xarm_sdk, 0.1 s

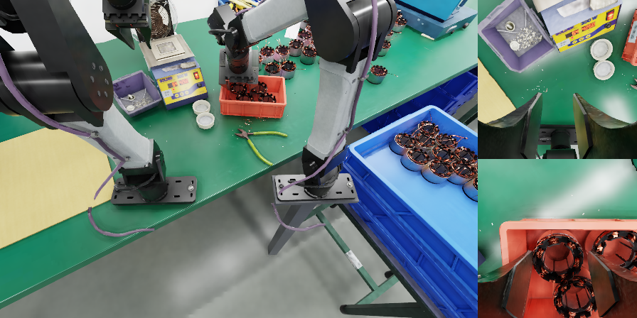R 349 -19 49, 57 -7 -82, -9 -100 3, 63. L 269 215 242, 47 1 -88, 1 -100 0, 35. Camera -253 17 544, 54 -4 -84, -4 -100 2
right.set_servo_cartesian([348.7, -19.1, 49.0, 178.0, -35.0, -3.8])
right.set_gripper_position(616)
left.set_servo_cartesian([268.5, 215.4, 242.0, -179.9, -28.3, 0.8])
left.set_gripper_position(337)

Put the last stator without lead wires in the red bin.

right.set_servo_cartesian([345.0, -15.9, 47.4, 178.6, -33.4, -3.7])
right.set_gripper_position(680)
left.set_servo_cartesian([268.5, 215.4, 242.1, -180.0, -28.3, 0.8])
left.set_gripper_position(338)
